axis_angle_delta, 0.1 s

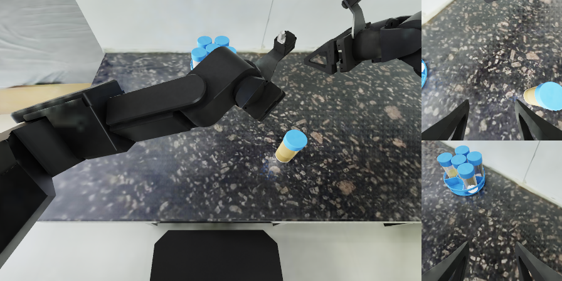R 623 -231 169, 58 48 -65, 62 -78 -2, 56. L 509 -91 145, 42 -53 -74, -79 -62 -1, 56. Base. Camera 219 25 458, 50 0 -87, 0 -100 0

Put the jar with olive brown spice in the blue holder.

right position: 0.0 0.0 0.0; rotation: -0.60 0.64 0.48 0.1; gripper: 5.7
left position: -4.2 -3.0 0.1; rotation: -0.42 -0.04 -0.90 2.7; gripper: 5.7
base: 0.0 0.0 0.0
